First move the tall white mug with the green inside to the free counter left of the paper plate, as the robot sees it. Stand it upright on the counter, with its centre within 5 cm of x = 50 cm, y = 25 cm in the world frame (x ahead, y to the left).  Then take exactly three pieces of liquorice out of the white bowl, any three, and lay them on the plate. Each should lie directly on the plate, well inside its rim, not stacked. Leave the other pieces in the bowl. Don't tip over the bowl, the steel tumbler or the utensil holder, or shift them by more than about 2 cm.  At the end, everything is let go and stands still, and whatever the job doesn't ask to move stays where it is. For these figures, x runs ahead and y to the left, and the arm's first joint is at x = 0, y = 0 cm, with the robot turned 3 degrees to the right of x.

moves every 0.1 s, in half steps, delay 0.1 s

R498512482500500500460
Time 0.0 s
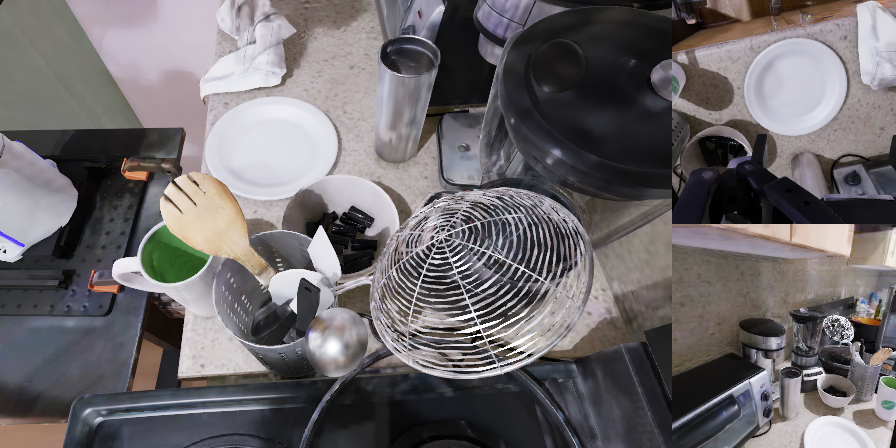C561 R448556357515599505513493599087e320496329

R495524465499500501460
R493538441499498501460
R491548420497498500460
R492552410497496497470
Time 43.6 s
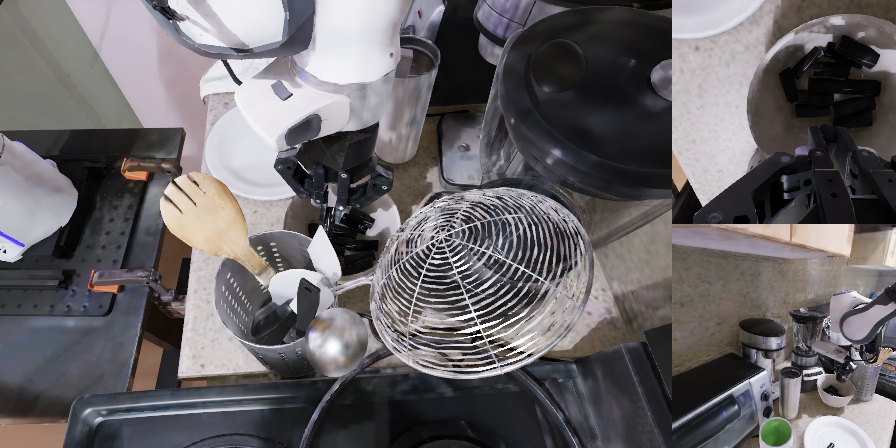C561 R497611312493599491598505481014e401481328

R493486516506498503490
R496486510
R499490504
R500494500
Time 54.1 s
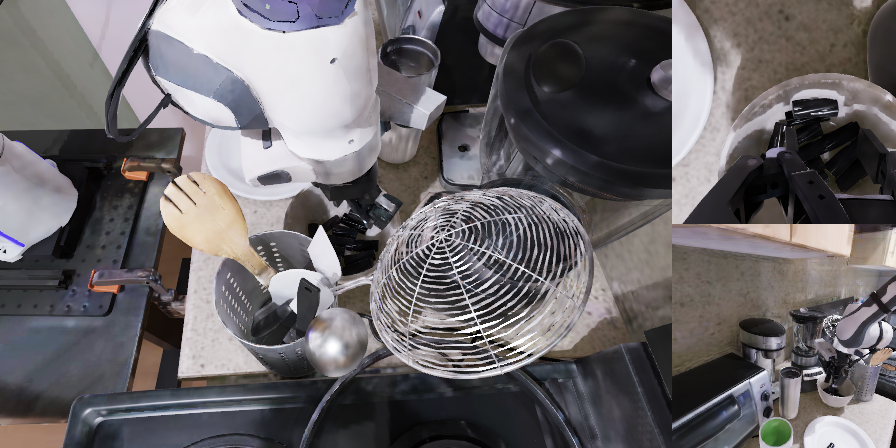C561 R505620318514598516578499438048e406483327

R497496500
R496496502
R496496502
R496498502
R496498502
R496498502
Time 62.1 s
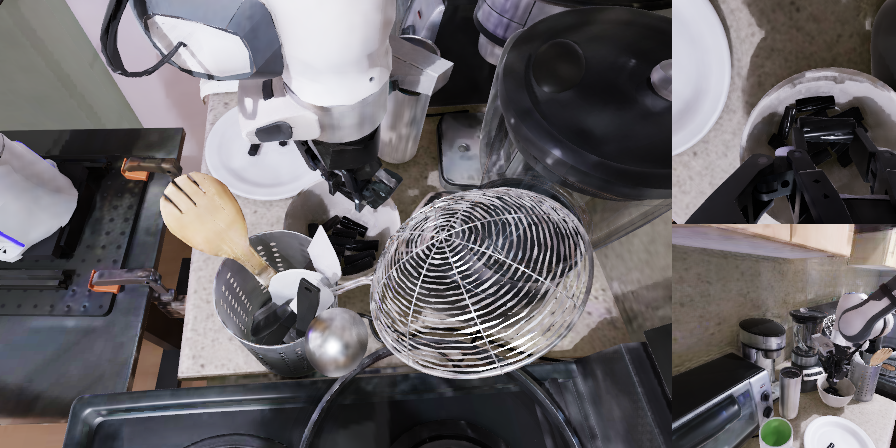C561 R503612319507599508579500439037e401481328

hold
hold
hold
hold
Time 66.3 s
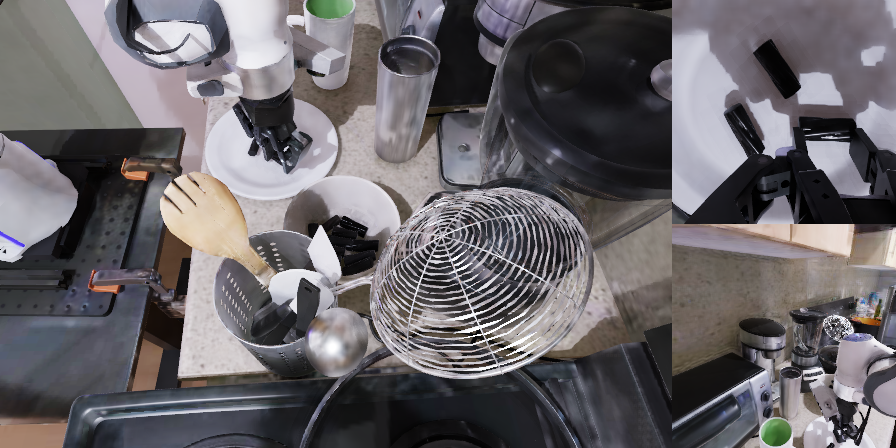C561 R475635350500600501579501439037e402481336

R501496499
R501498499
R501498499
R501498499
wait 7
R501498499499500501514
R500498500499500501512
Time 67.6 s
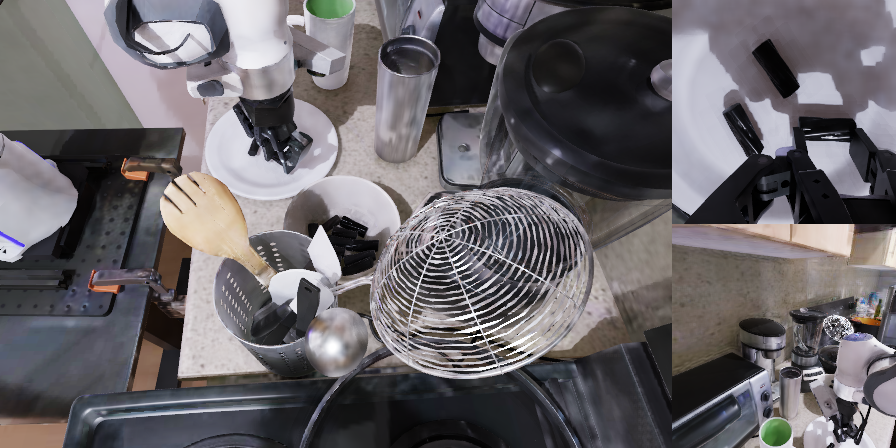C561 R475635350500600501579500439037e401481335

R499480499499500501512
R499460499499500501506
R493422499
R487392499
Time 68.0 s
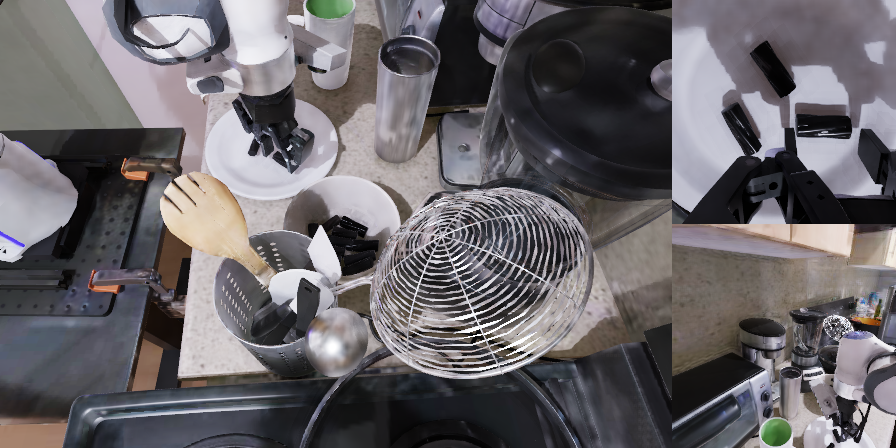C561 R476633350500600500579500439050e400481335

R480372500
R476364502
R473388505
R475414506
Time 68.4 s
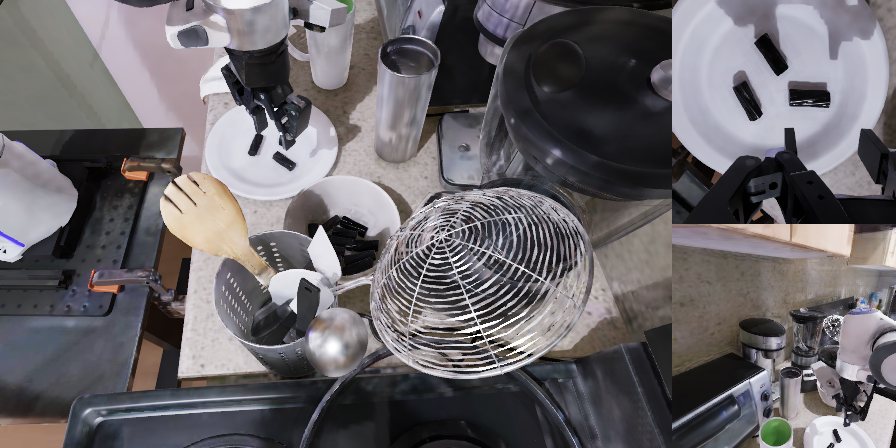C561 R476615349501600498579498439050e385477334

R478452509506498503500
R480480512506498506500
R483498512506498506500
R485506513506498506500
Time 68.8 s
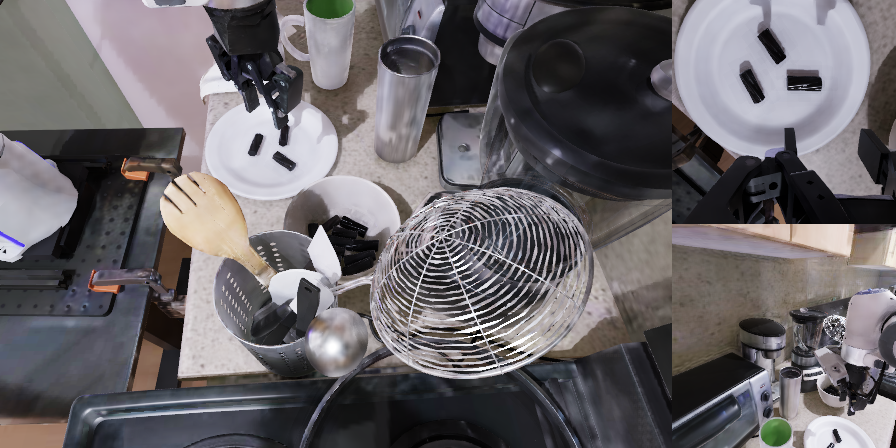C561 R475606348502600497579497438050e375476333

R485508513506498506500
R486506514506498506500
R489504512506496506500
R493502507
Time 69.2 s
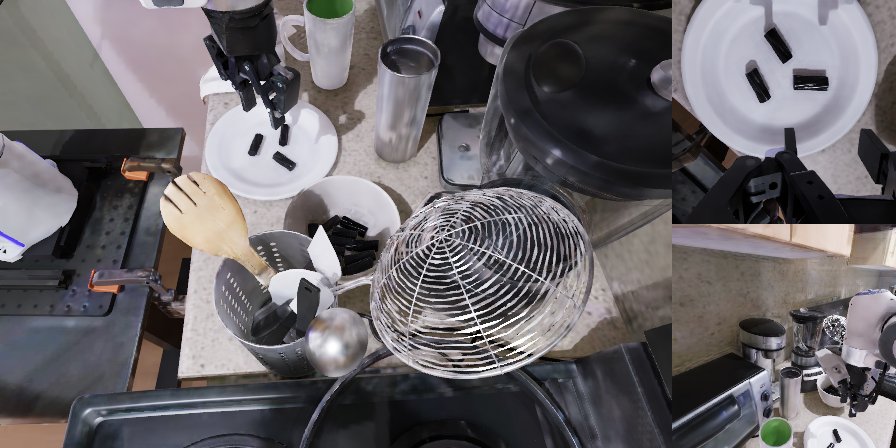C561 R473607349501600499579499438050e374476333

R499502504
hold
hold
hold
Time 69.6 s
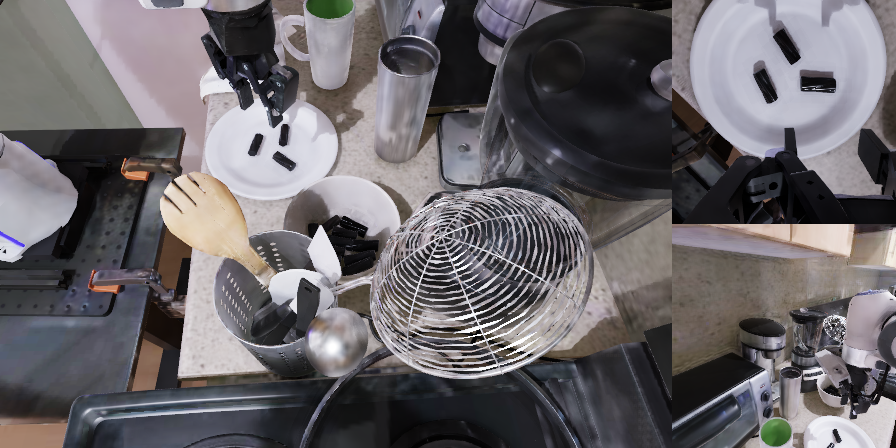C561 R473607350499600500580501440050e374476333

hold
hold
hold
hold
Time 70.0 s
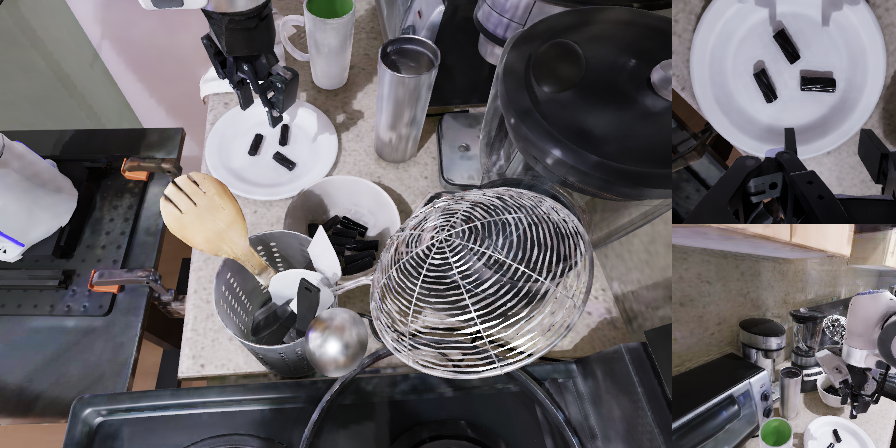C561 R473607350499600500580501440050e375476333

hold
hold
hold
hold
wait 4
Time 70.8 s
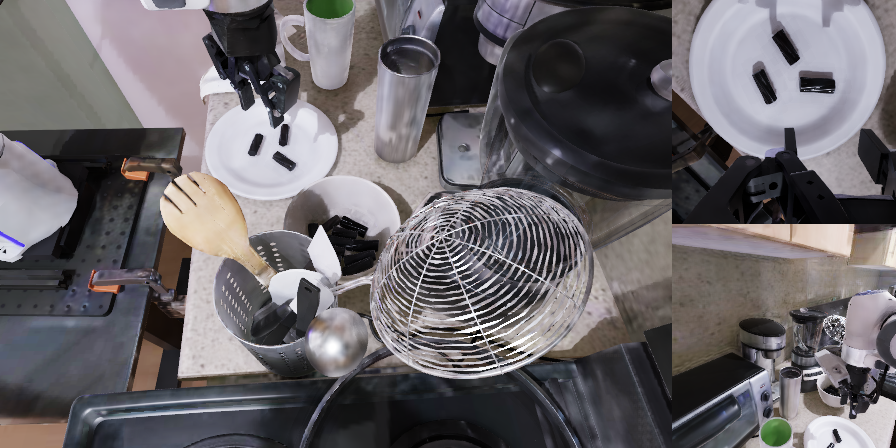C561 R473607350499600500580501440050e375476333

hold
hold
hold
hold
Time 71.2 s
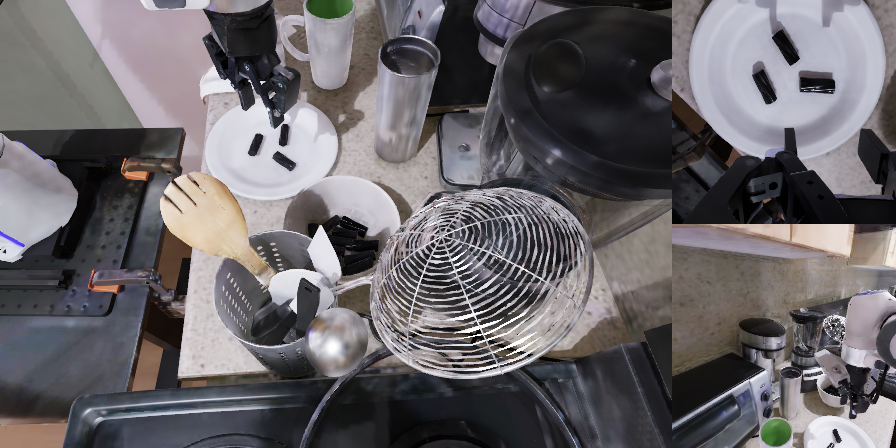C561 R473607350499600500580501440050e375476333

hold
hold
hold
hold
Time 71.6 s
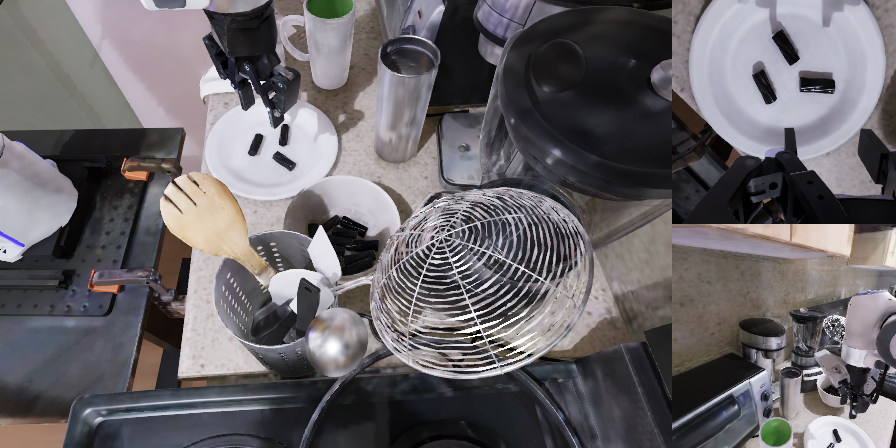C561 R473607350499600500580501440050e375476333

hold
hold
hold
hold
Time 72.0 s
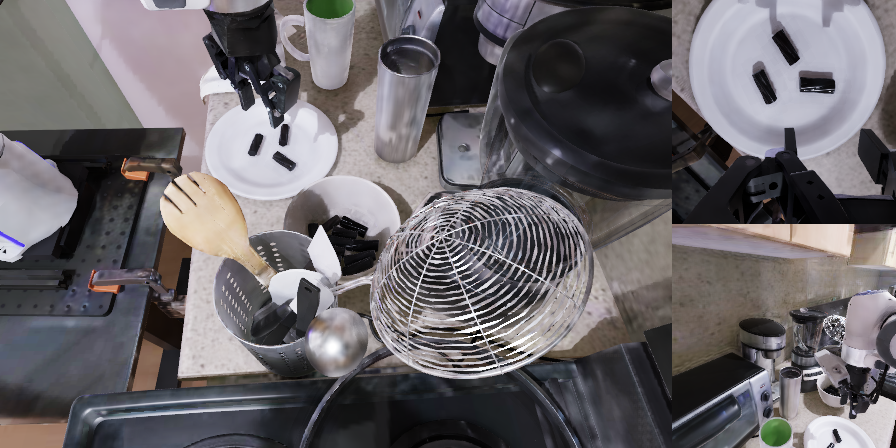C561 R473607350499600500580501440050e375476333

done
